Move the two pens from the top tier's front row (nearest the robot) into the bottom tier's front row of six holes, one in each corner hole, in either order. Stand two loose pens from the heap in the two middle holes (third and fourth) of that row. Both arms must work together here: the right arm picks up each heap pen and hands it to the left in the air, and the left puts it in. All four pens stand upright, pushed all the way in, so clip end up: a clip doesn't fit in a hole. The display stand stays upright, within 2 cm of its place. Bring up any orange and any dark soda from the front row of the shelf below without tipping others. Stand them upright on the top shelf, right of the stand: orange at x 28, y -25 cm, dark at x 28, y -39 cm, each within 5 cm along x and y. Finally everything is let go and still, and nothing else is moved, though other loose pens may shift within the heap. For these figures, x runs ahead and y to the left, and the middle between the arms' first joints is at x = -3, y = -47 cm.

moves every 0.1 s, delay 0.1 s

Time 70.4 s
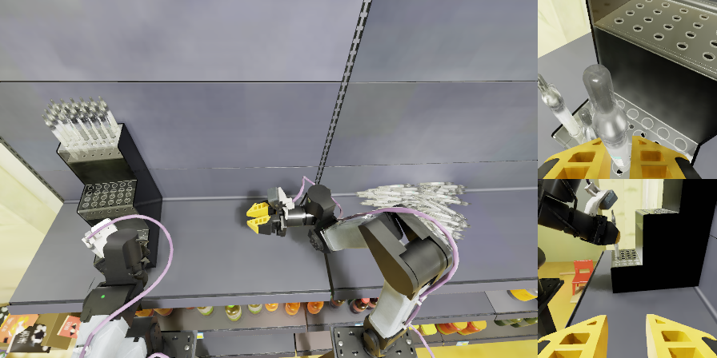C551 R490654341400501494494502600020 L405663329440545566572495569009

L498498498
L498499498
L498499498
L499499499
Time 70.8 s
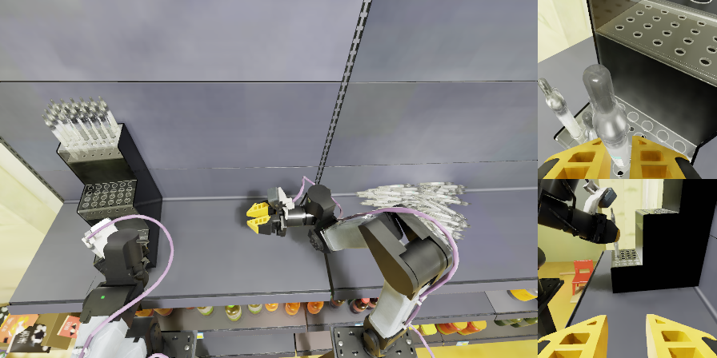C551 R490654341400501494494502600020 L405662329439543566572496569009

L499499499
hold
hold
hold
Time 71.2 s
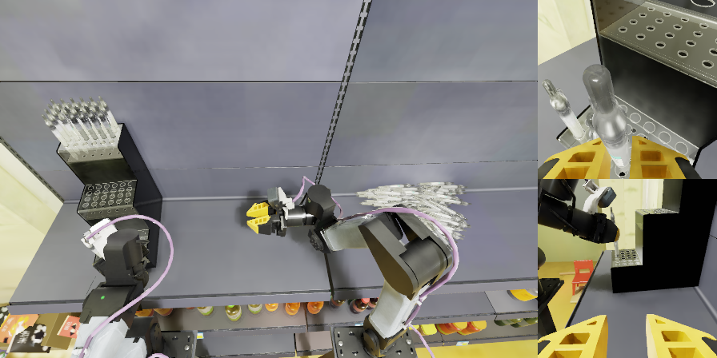C551 R490654341400501494494502600020 L404662328438543566571496570009

hold
L500503499501498497492
L500506498502496494492
L500509497502495491492
L500510497502494491492
